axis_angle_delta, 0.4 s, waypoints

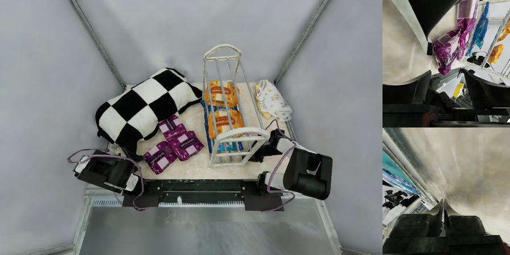R 161 -246 19, 21 56 -80, -41 -70 -59, 4. L 112 311 92, 58 -59 -56, 30 -49 82, 90. Camera -115 17 856, 49 4 -87, 0 -100 -4

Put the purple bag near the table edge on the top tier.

right position: 0.6 -4.3 4.3; rotation: 0.25 -0.79 0.57 5.5; gripper: 1.9
left position: 0.0 0.0 0.0; rotation: -0.98 0.13 0.18 0.1; gripper: 9.1
